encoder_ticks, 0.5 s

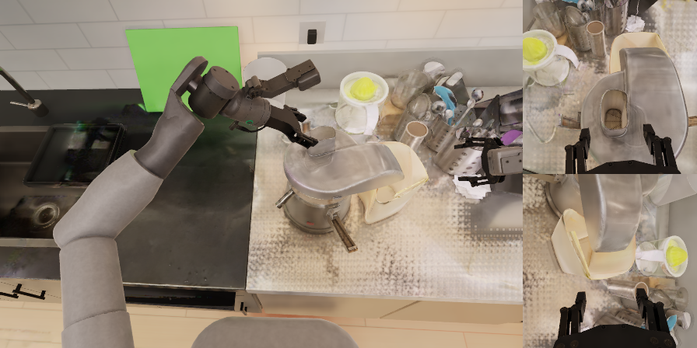R joints 132 76 -126 -79 35 -20 69, 478 -366 323, 39 54 -74, 83 14 54, 61. L joints -91 24 69 -71 -51 58 -47, 549 -37 345, 24 -68 -69, -94 -34 0, 66. Camera 99 3 911, 50 9 -86, 5 -100 -7
3546,2913,610,1153,2449,1820,2839,61,1014,2326,2828,1240,1467,2708,1514,66

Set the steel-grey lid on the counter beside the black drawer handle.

3555,2936,614,1158,2438,1774,2863,62,968,2299,2897,1284,1418,2678,1516,66
